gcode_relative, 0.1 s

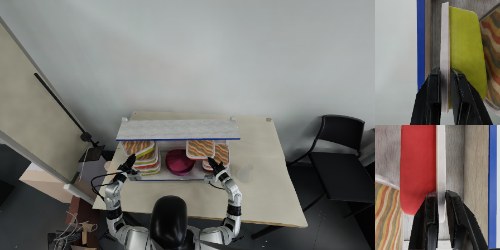R 359 -155 238, 83 55 3, -5 2 100, 9. L 340 224 292, 95 -31 0, 0 0 -100, 9. Camera -78 -62 1016, 65 3 -76, 2 -100 -1

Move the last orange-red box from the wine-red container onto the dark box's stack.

T1 G91 G1 X-1.0 Y-12.6 Z0.6 A-0.1 B-0.1 C-0.7 S0.0
T2 G91 G1 X0.0 Y0.0 Z0.0 A0.0 B0.0 C0.0 S0.0
